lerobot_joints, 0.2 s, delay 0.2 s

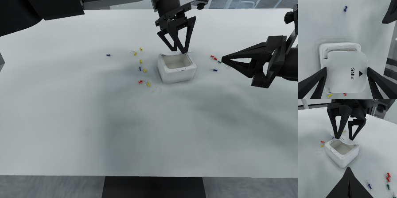R joints -68 80 81 -131 -77 5 13, 452 -173 93, 52 78 -35, 84 -55 1, 0. L joints 91 -14 -93 78 125 -12 -81, 517 -60 80, -45 -36 -81, -82 -19 54, 72. Torso joints 160. Base. Camera 216 23 288, 51 1 -86, 1 -100 -1
{"right_j1.pos": -68.4, "right_j2.pos": 79.6, "right_j3.pos": 81.4, "right_j4.pos": -131.0, "right_j5.pos": -77.5, "right_j6.pos": 4.8, "right_j7.pos": 13.4, "right_grip.pos": 0, "left_j1.pos": 91.4, "left_j2.pos": -14.4, "left_j3.pos": -92.8, "left_j4.pos": 78.1, "left_j5.pos": 124.8, "left_j6.pos": -12.4, "left_j7.pos": -80.8, "left_grip.pos": 72, "t1.pos": 160.0, "forward.pos": 0.0, "left.pos": 0.0, "turn_left.pos": 0.0}

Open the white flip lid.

{"right_j1.pos": -68.4, "right_j2.pos": 79.1, "right_j3.pos": 81.4, "right_j4.pos": -131.2, "right_j5.pos": -77.3, "right_j6.pos": 1.9, "right_j7.pos": 13.5, "right_grip.pos": 0, "left_j1.pos": 91.3, "left_j2.pos": -14.3, "left_j3.pos": -92.6, "left_j4.pos": 77.8, "left_j5.pos": 124.8, "left_j6.pos": -12.4, "left_j7.pos": -80.8, "left_grip.pos": 69, "t1.pos": 160.0, "forward.pos": 0.0, "left.pos": 0.0, "turn_left.pos": 0.0}
